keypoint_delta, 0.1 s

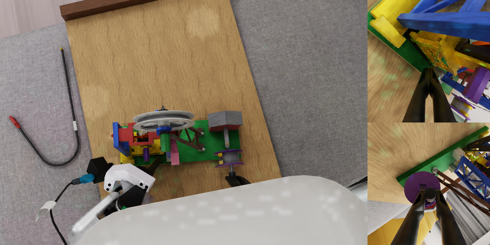R 89 695 39, -50 63 59, -81 -58 -7, 12. L -50 743 73, 36 71 61, 36 -71 61, 0. Camera 781, 0 98 20, 100 0 0

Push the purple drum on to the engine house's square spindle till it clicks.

R500500500491493499510507501 L500503499500500500500500500
